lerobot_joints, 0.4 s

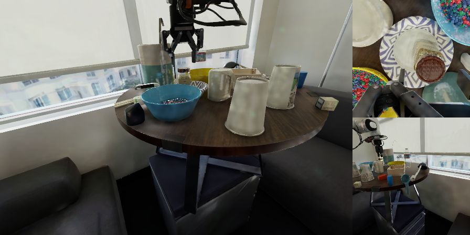R joints 23 16 -8 -89 1 105 31, 623 171 129, -1 0 -100, 27 96 0, 74. Camera 193 490 196, 75 -47 -47, -56 -82 -7
{"j1.pos": 22.7, "j2.pos": 15.6, "j3.pos": -7.9, "j4.pos": -89.1, "j5.pos": 0.9, "j6.pos": 105.3, "j7.pos": 31.3, "grip.pos": 84}

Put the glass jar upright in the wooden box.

{"j1.pos": 23.0, "j2.pos": 16.8, "j3.pos": -8.1, "j4.pos": -92.6, "j5.pos": 0.5, "j6.pos": 109.6, "j7.pos": 40.9, "grip.pos": 84}
